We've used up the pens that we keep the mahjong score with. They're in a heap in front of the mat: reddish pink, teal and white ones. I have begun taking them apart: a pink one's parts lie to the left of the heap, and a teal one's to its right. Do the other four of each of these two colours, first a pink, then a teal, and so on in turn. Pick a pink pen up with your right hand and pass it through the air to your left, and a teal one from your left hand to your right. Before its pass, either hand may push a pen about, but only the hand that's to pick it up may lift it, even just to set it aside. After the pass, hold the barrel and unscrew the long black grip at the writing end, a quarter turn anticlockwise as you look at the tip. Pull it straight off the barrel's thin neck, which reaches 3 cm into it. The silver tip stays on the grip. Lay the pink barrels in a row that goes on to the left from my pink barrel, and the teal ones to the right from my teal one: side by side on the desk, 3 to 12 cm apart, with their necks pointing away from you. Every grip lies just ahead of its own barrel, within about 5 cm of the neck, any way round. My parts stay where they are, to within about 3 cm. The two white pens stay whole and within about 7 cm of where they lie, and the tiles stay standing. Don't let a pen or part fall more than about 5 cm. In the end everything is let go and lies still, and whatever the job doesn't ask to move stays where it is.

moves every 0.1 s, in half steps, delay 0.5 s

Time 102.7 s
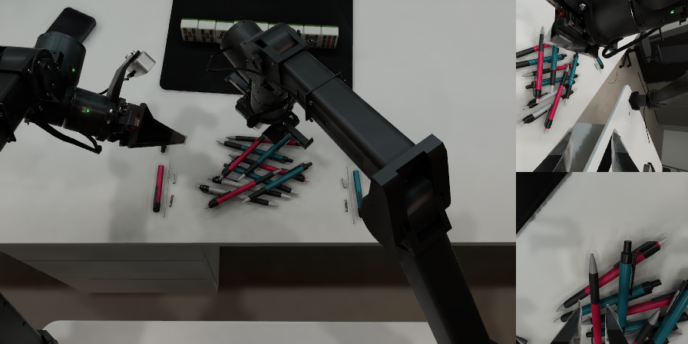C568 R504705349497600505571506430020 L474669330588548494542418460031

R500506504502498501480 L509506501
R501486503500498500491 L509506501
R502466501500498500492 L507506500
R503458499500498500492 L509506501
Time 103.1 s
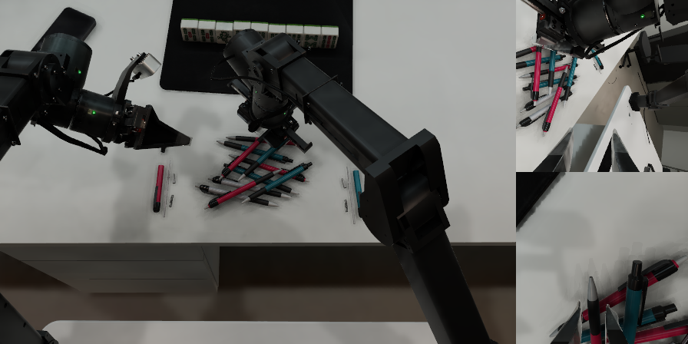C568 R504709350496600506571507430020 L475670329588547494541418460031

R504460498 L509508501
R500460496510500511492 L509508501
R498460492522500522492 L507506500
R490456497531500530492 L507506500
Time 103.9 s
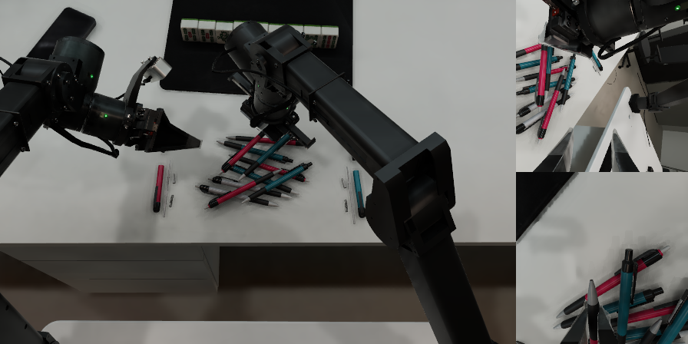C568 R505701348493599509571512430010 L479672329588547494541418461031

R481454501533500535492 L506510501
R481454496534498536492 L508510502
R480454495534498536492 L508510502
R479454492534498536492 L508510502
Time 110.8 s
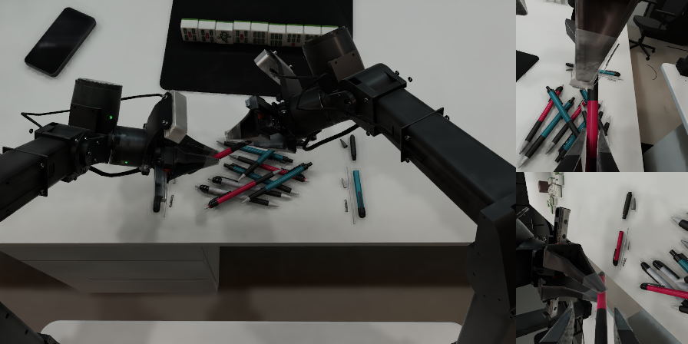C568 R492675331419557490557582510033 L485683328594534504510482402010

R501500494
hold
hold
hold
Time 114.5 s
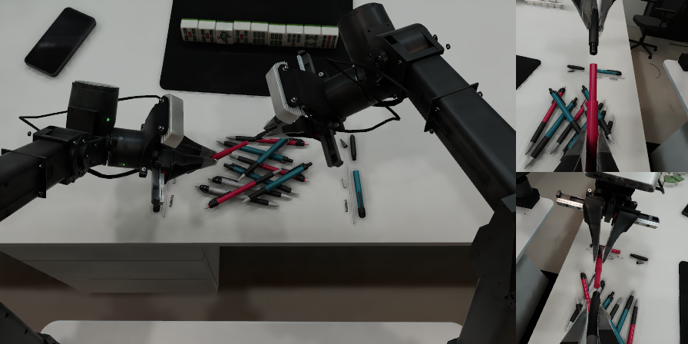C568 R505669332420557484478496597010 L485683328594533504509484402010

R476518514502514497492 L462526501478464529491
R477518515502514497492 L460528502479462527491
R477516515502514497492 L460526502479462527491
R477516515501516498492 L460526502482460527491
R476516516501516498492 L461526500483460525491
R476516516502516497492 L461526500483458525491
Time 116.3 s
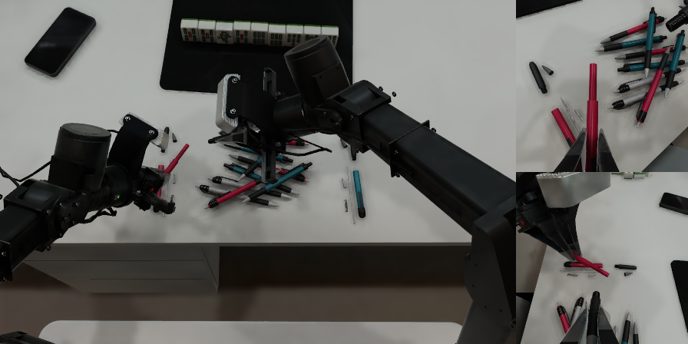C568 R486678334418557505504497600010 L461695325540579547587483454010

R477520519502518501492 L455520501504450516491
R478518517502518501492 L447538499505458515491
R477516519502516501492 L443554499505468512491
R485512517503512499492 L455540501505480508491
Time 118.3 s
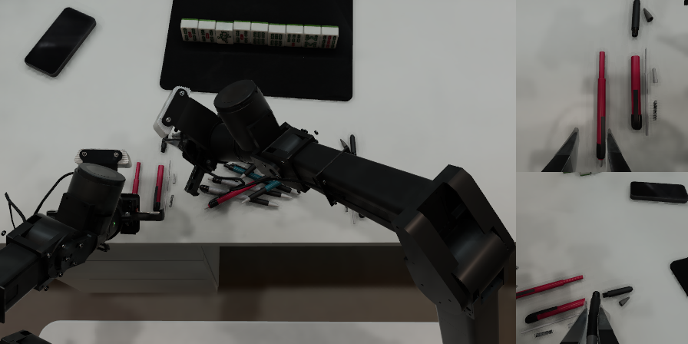C568 R466691339423556530536499593010 L444699313503588548600497499023

R456520539505524508492 L482494480489498507500
R467518536505520508492 L487502495497498505500
R475516531506518506492 L489500498
R478510526506516506492 L488500500501498505500
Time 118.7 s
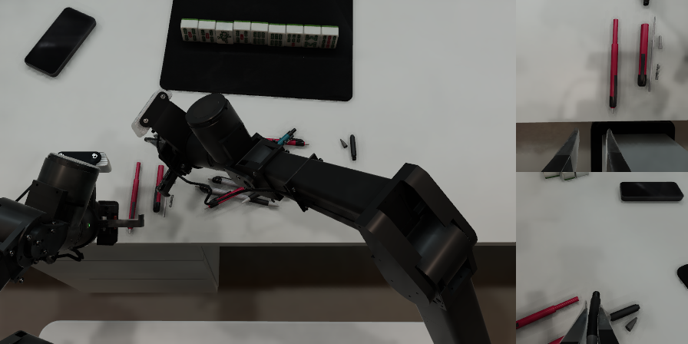C568 R455697341426554541548500588010 L440690304503595530600497501023

R483504525504514505492 L488500500499498506500
R492504521504510505492 L488502500499498506500
R500508516505508503492 L493500500
R503512515505508503492
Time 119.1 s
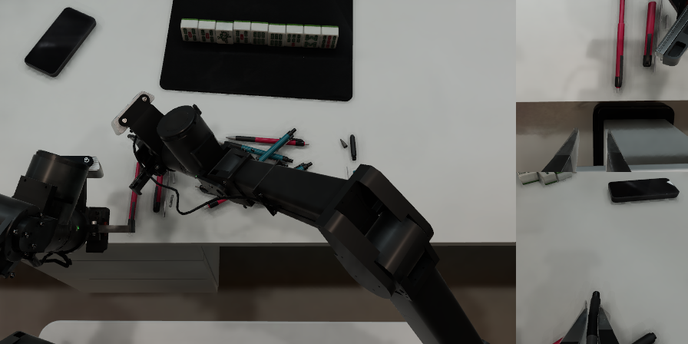C568 R448702345429552547556501583010 L439689301503596526600497501023

R504512514505508503492
R504512514503508502492
R502510513503508502492
R502504513503506502514
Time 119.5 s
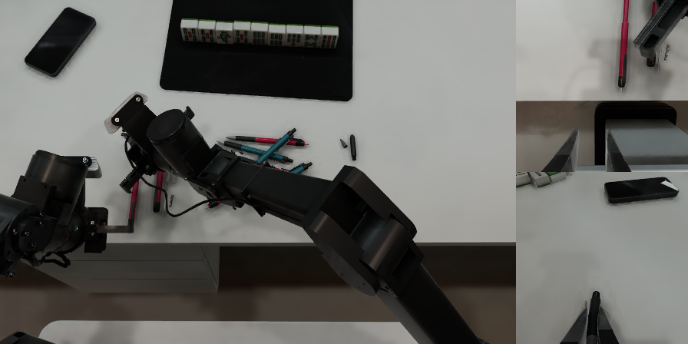C568 R445704346430551549558501581010 L438689301501597526600499502023

R502498513505506503513
R502494513505506503510
R502496513505506503500
R503498511504506500500
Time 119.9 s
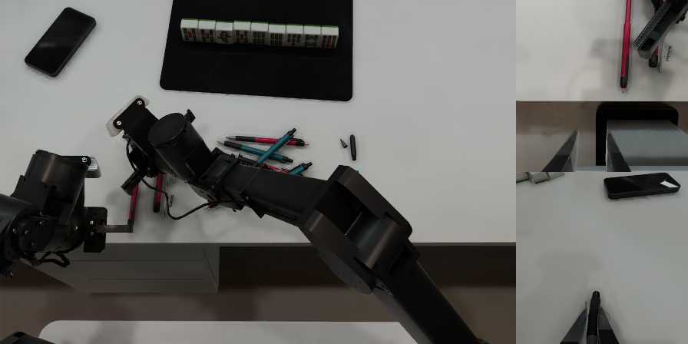C568 R446707346430551550559502581010 L437689301500597526600500502023

R503498511504506500500
R504498509503506499500
R501498505
hold
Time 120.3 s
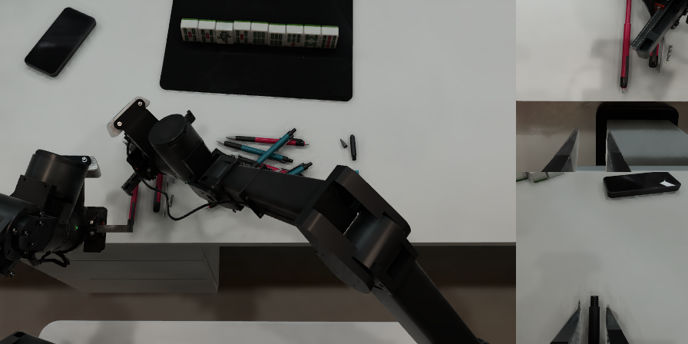C568 R445707347430551550559502581021 L437689301500597526600500502023

hold
hold
hold
hold
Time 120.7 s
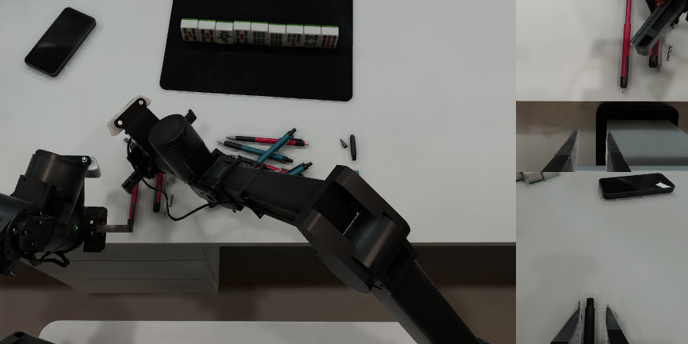C568 R446707348431550553561500579021 L437689301500597526600500502023

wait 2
R513474494499498502500
R526448487496498502500
R531430486495498504500
R545432487489498510500
R559454483480496511500
R561464483475494511500
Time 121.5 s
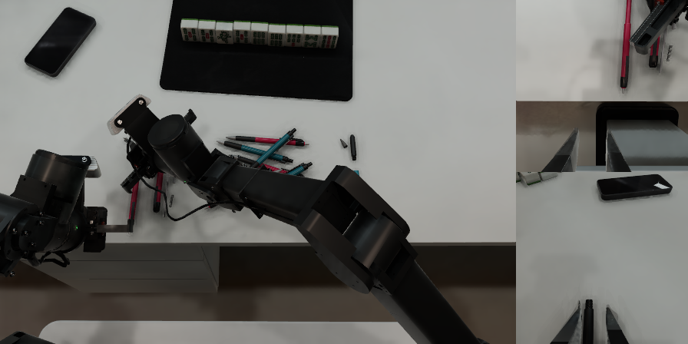C568 R447705347431551552561500579021 L437689301500597526600500502023

R563462484475494511500
R566460483475494511500
R563462479475494511500
R562468478475492511505 L527500513498510503500
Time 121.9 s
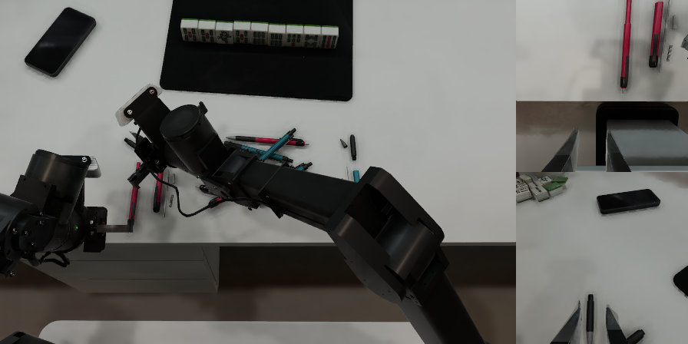C568 R454695344428549549560508580021 L437689301500597526600500502023

R563472479473494510505 L553500529495518504500
R564476477473494510500 L568500538494524503500
R545484482481494505500 L547500527496514502500
R544488480481494505500 L548498526496516502500
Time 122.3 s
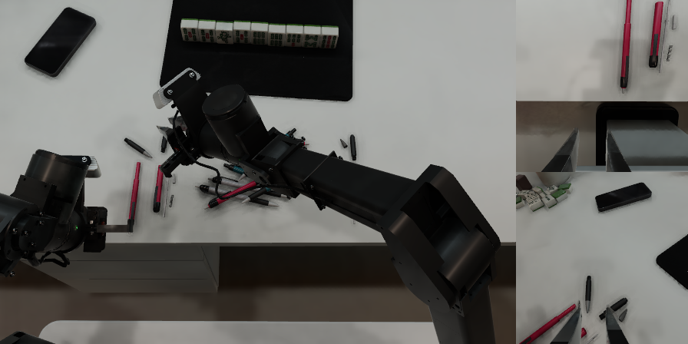C568 R467687344424550542558523578021 L437689301500597526600500502023

R556488475478494506500 L556498531495520504500
R568482475474492508500 L569500536492524505500
R549486484483494506500 L547500523495518504500
R547492479481494505500 L543500521495518504500
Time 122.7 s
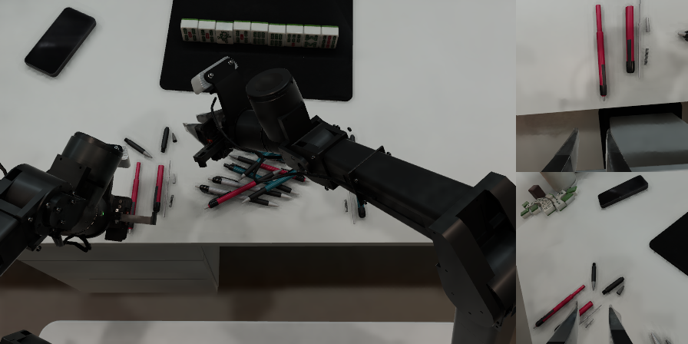C568 R477681342420550534555537575025 L447689306500598522599502489023

R556492472476492505500 L554500527492522505500
R567486472473492507500 L569500533491528504500
R549492480481494505500 L547500518494520503500
R546494476481492505500 L546500516493520500500
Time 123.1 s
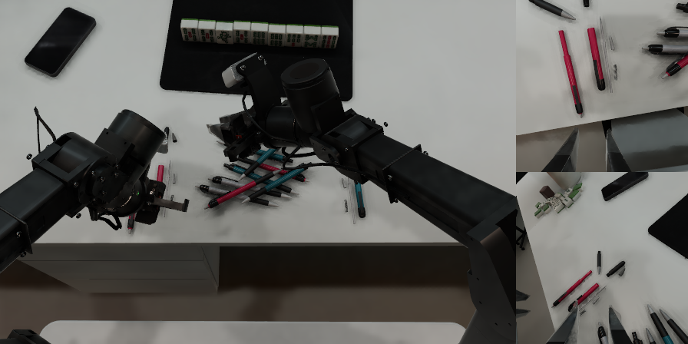C568 R488678340418551527553548571025 L458689313500598518597504478023

R554490471478490506500 L554500522490524501500
R570484472474492505500 L569502529490528501500
R548488477482494503500 L546502516492520502500
R545486475481492505506 L547506514490520501500
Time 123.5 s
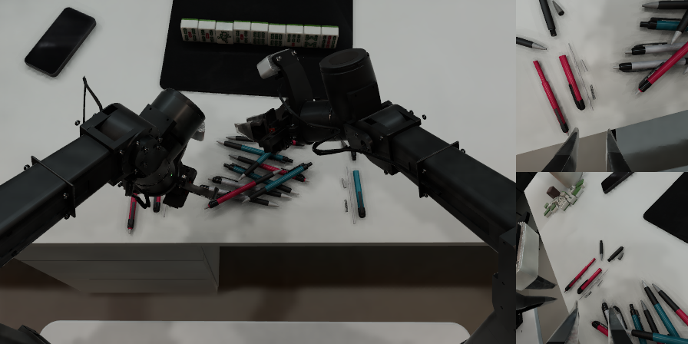C568 R498676338416551520550558564025 L468689319499599515594506465023

R553482473478490506506 L555508521490524501500
R565482473475492506500 L565512524491528499500
R547490475481492505500 L546508513491522499500
R536492475481492505500 L536510510491518499500
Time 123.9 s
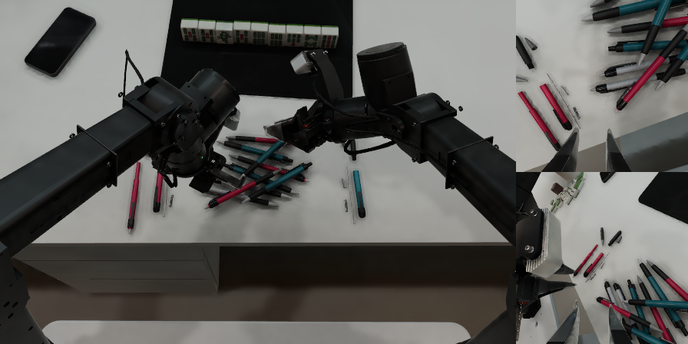C568 R509674336415551512548567557025 L478689325500599511588505453023

R530490476483492506500 L533510510493516500500
R529488478484494507500 L533512508493516500500
R526490480487496506500 L528510503494514499500
R519490483489496507500 L522508502494510499500
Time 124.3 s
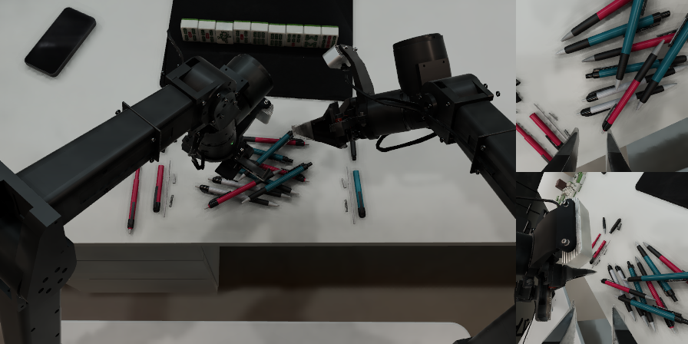C568 R519672333414551505546573550030 L488691330500600507581504442023

R514490485490496506500 L519506499494508499500
R514492485490496506500 L517506498496508500500
R513490487491496507500 L515504497496508500500
R511490485491496507500 L517504498496508500500
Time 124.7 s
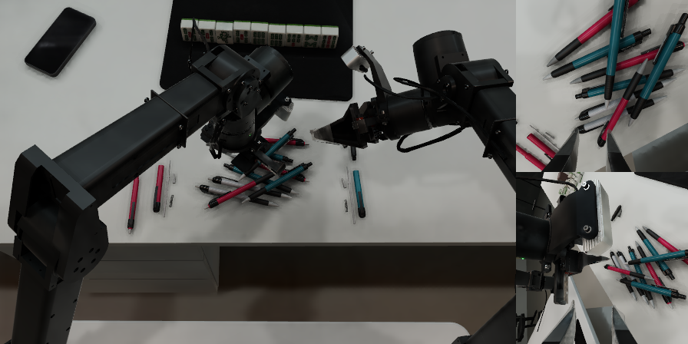C568 R525670332414551499545577545030 L493693333499600504576503435023

R510490487491498507500 L516504500496508500500
R505490487491498507500 L512504495497506498500
R502492489493498508500 L507502492497504498500
R498492492494498506500 L505500491
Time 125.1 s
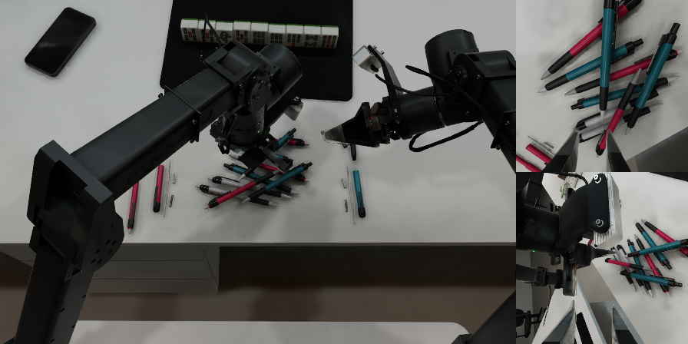C568 R528670331414550496544579543030 L496694335499600503574503432023

R498492492496500507500 L504498493
R496492491496500507500 L504498493
R496494491496500507500 L504498493
R497492494497500505500 L503498495
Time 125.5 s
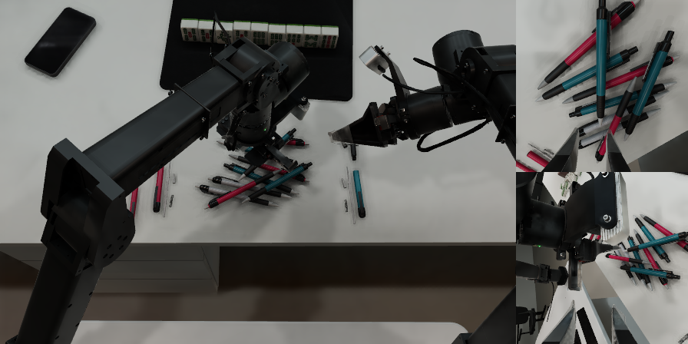C568 R530669330414550495544580542030 L498695336499600502572502431023

R499496495 L502498497
R499498497 L501498498
hold
hold
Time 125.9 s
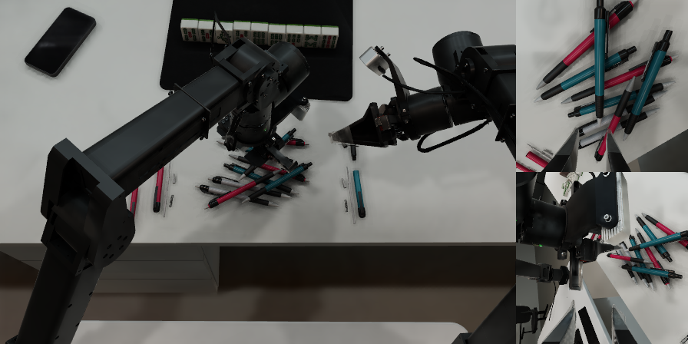C568 R530669330413549494542581541030 L498695335499600502572501430023

hold
R513492501 L502522501
R530484501 L503544502
R536480502 L505554503
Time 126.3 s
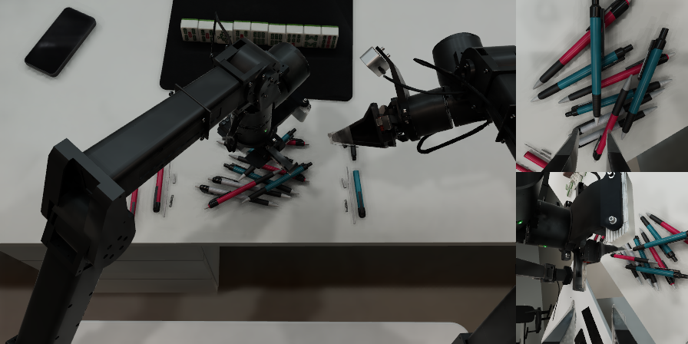C568 R530668329412548493541582540030 L498696335500600501572501430023

R537484503 L507552504
R537484501 L505548503
R535484500 L504542505
R537484501 L502532504
R537486501 L501524503
R538488499 L499516502500498500477
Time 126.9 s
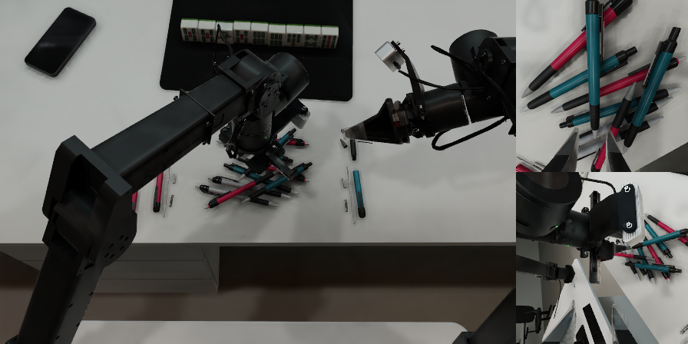C568 R536664330412547495541581541030 L498704335500600501571501430023

R539488497498496496500 L499510502500498500477
R516500496496496495500 L500490500500498500489
R494512494496496495500 L498470499500498500491
R481520496498496496500 L498460499500498500491
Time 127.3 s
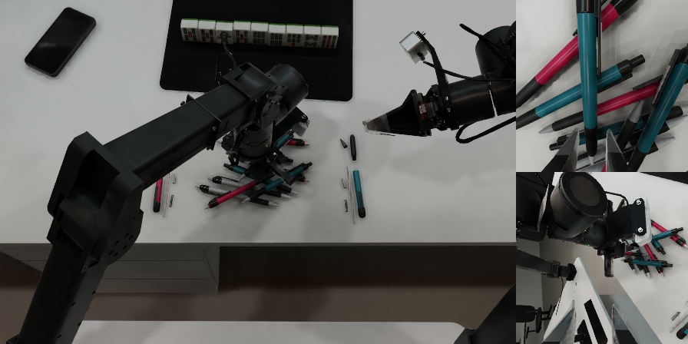C568 R542661331411546495540582541030 L499708335500600501571501430023

R479520497 L498458499500500500491
R479516499 L500474500500546500491
R479514499 L498490499501594503491
R479516499 L498498499501622503491
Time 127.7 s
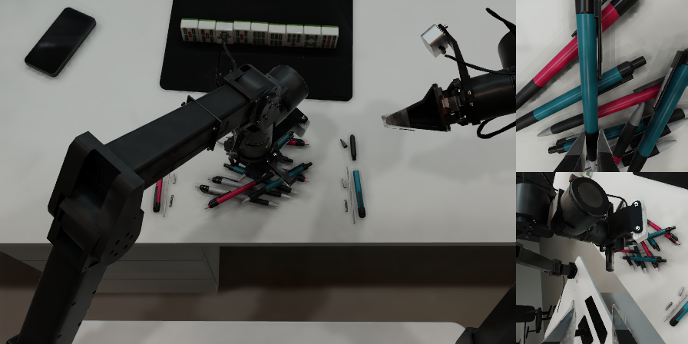C568 R545659331412546495540582541030 L499707335500600501571501430010

R477514500 L500498500502632501491
R477512500 L502488501513596494491
R477512500 L503480502521556484491
R477512500 L509472508529532475491
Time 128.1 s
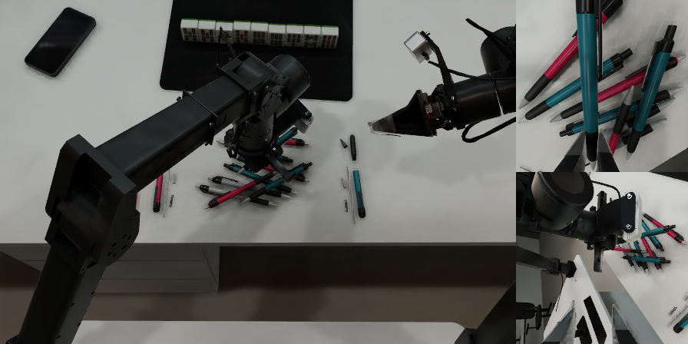C568 R541662330412547494541581542030 L499702335500600501552501415010

R476512502 L513472513530526473491
R476512502 L513472513531524474491
R477512503 L511472513533524475491
R476510502 L511472513533524475491
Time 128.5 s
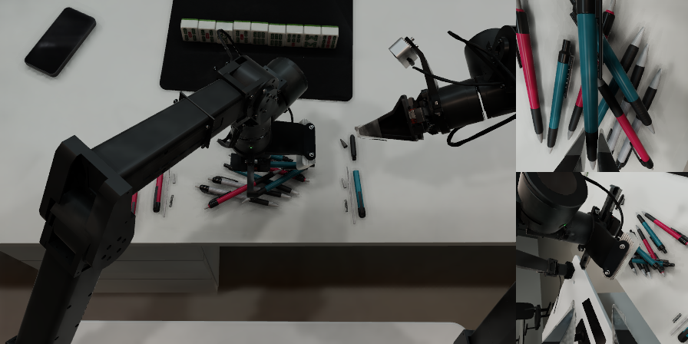C568 R537664329412548493541581541030 L498701334503600504494504400010

R476510502 L512470514534522478491
R476512502 L512470514534522478491
R477512503 L513468513535522479491
R476512502 L512468512535520479491
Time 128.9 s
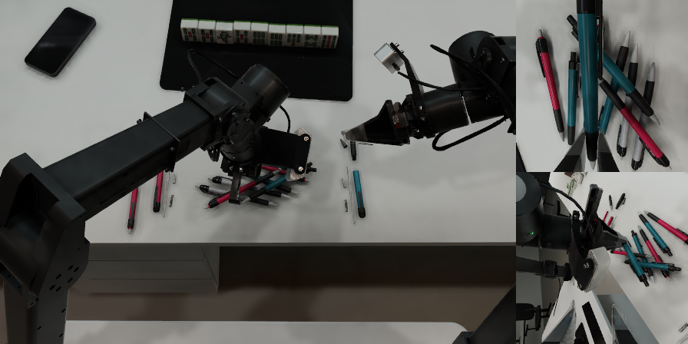C568 R533667329412548493541581541030 L499696334520596520480524405010

R476510502 L512466512538520478491
R476512502 L513466513540518479491
R477512503 L513464513540518479491
R477512503 L513462513541518482491
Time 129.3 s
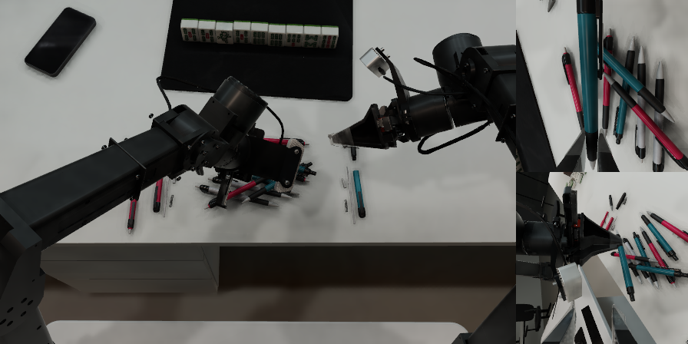C568 R529669329412548493541582541030 L500692334534588534471544415010

R477512503 L513460513541518482491
R477512503 L513464513540514484491
R482510503 L512466512537512485491
R486510504 L510470511531510486491
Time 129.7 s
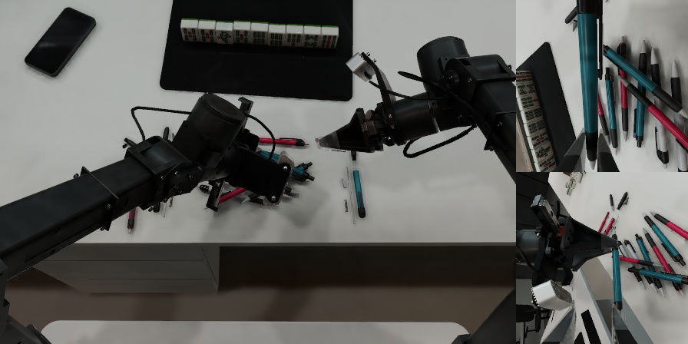C568 R524671328412548493541582540030 L500688335547575546468564430010

R488510505 L511468509529508487491
R488512505 L509470508528506488491
R485512505 L509470508528506488491
R490510506 L508474507522506490491
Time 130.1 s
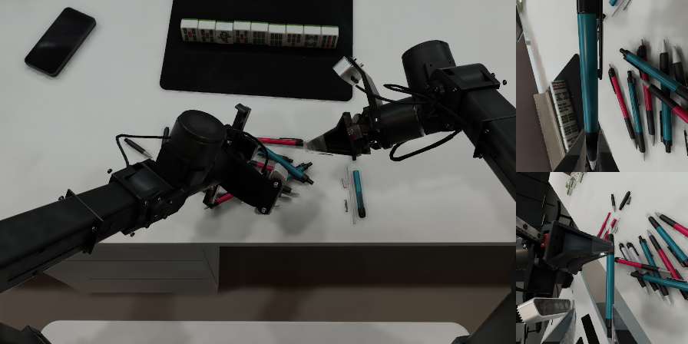C568 R520673328412547493540582540030 L502684335558558557467581451010

R496506507 L506480506514504492491
R501506505 L504486505508502495491
R501506505 L502490504
R501506505 L501492503
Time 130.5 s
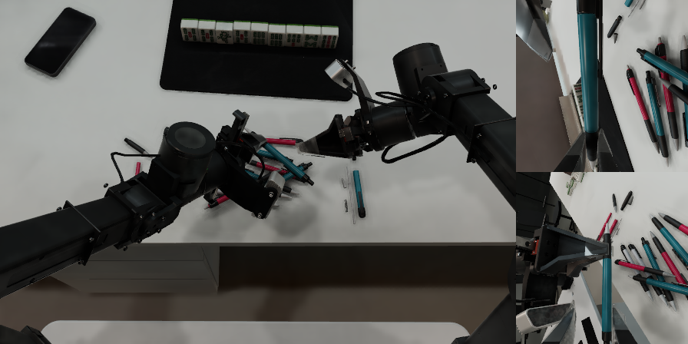C568 R517674328412547493540582540030 L503681336563548561469587463010

R501504505 L501492503
R500504504 L501494503
L501496503
hold
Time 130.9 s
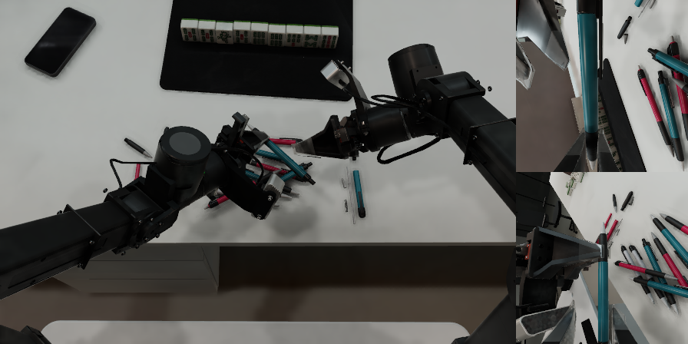C568 R517675327412547493540582540030 L503680336565544562469590468010

hold
hold
hold
R478510498499500502494
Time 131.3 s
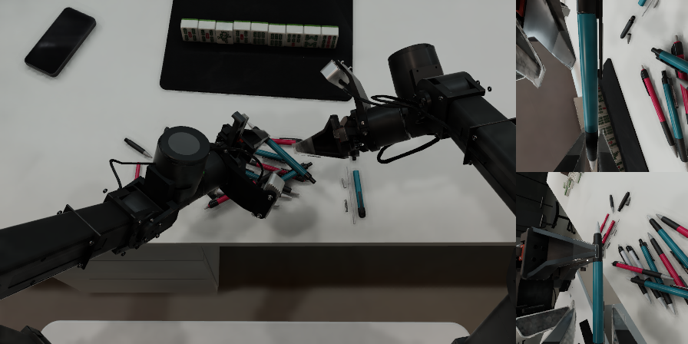C568 R517675328412548494542581540030 L504679336565543563470590469010

R458520496499500502494
R463518497
R478512501500502500494
R487512502498502499494
R494510503498502499477
R496506500497500501480
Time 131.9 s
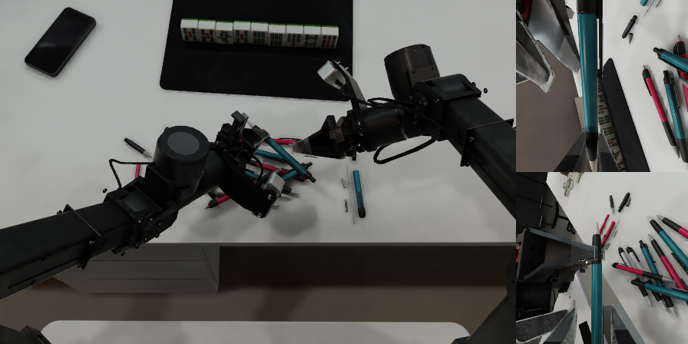C568 R512677327412547493541582541026 L504678337565542563471591470010

R497500498498500503490
R497500498498500503490
R498500499499500502490
L501498498500500500514
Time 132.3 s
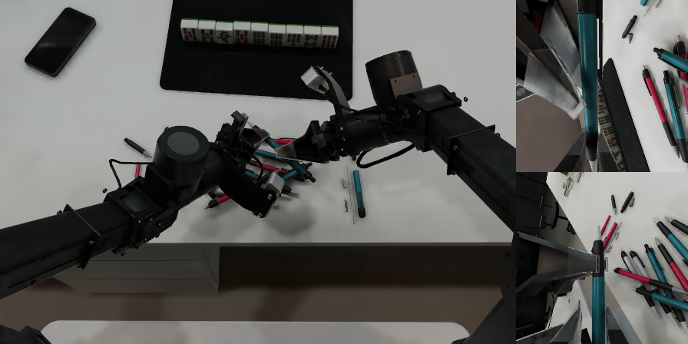C568 R510679328413549494542581541011 L503678337565542563471591469010

L501498498500500500513
L500498500500500500510
hold
hold
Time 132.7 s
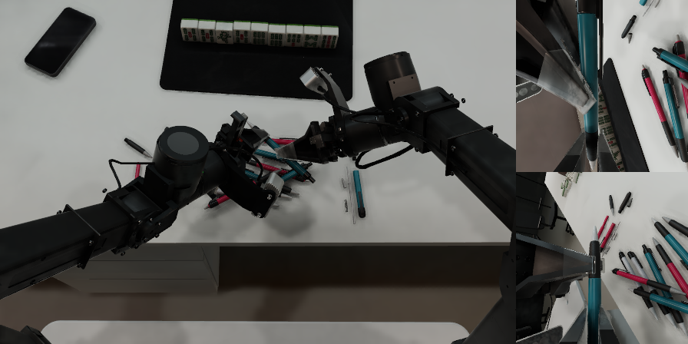C568 R510679328412548494542581540011 L503679337565542563471591469011

hold
hold
R503502499514494504491 L503498499502516501512
R507504500529488506491 L506496497502532504512
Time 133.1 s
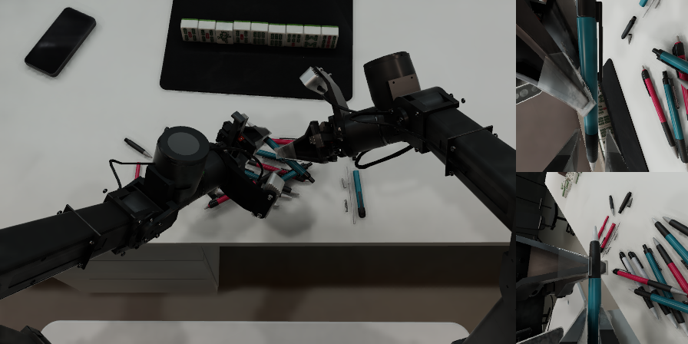C568 R510679328412548494542582540011 L504679336565542563471591469021

R511504502543486506491 L510496494503544506507
R512500503547484507491 L511500490501546510500
R511498504548484510491 L512504484497546512500
R511500504546484509491 L512504484496546511500
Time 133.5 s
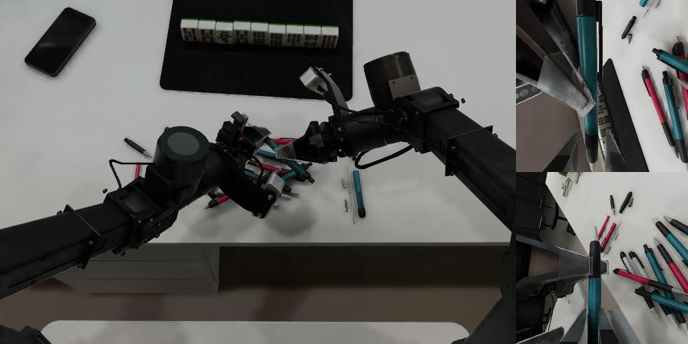C568 R510679327412547494541581541011 L504678336567542561470591470026

R511500504546484509491 L511506481493544512500
R511498502549484508491 L509506480491542511500
R511498502549484508491 L509506477488542512500
R511500502549484508491 L509506477487540511500
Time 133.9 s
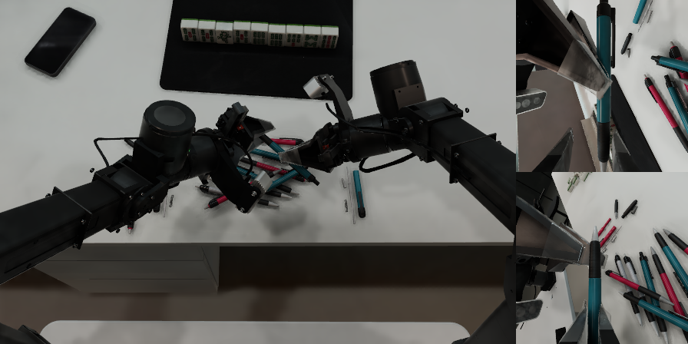C568 R512681327410544498532568566011 L505676336580545540459589481032

R512500503546486509490 L508508475484538511500
R512500503546486509490 L507508472482536510500
R510500503546484509490 L506506471483534509500
R511500502546484509490 L506506471482532508500
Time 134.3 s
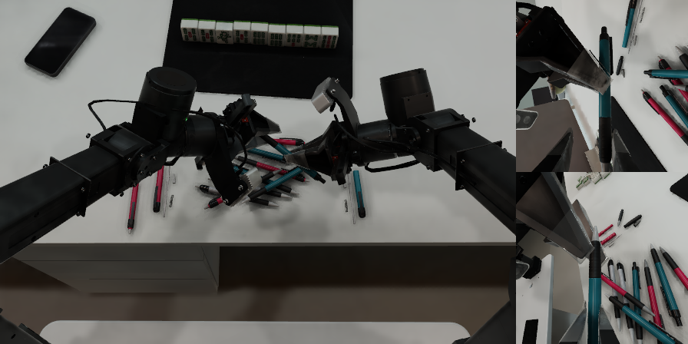C568 R514682328409541500523551583011 L507675335584551520451586487033

R506500501532490505490 L503506476485522505500
R504500500515496502490 L498506480490512501500
L498504487494506499500
L501502491497504498500
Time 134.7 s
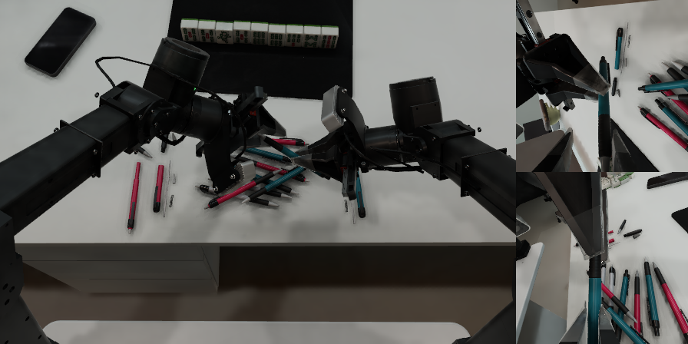C568 R516683328407536502513528595011 L509675333582557498443582491033

L501502491
L501502491
L500502493
L500502496
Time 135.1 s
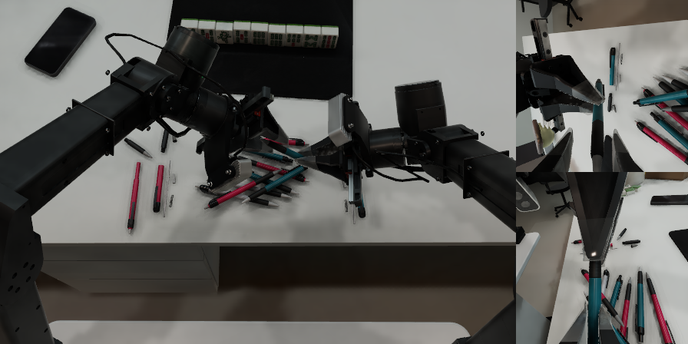C568 R517683328406533503508515598011 L509675331580558489441580492033

hold
hold
hold
L497504498498502499482
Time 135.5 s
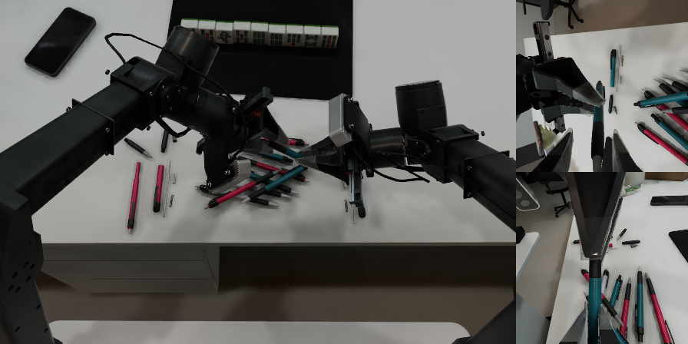C568 R517683328406533503508515599011 L509675330581558487441580492033

L494508499498502496482
L494506499499500497474
L497502501501500498483
L498500503502500501490
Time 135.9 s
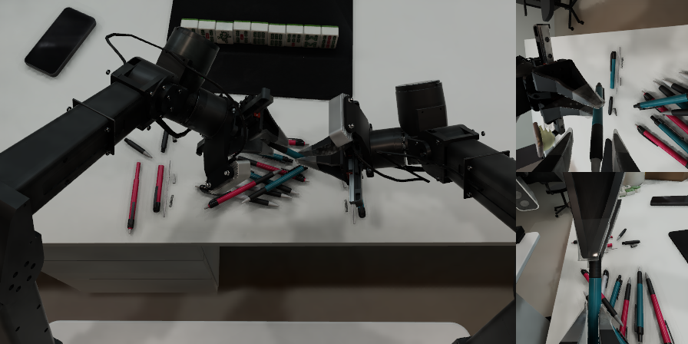C568 R517683328406533503508515599011 L509675330581558487441580492033

L498500503502500501490
L498500503502498501490
L498500503463472508490
L498500503424448515490
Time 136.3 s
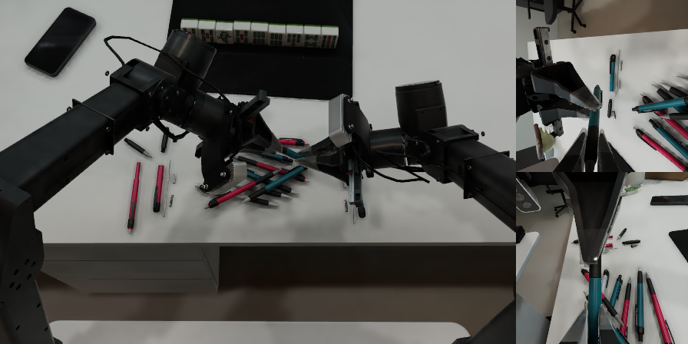C568 R517683328406533503508515599011 L509676329582556485443581491010

L498500503398430519490
L498502503391426519490
L499502502388424520490
L497502501388424520490
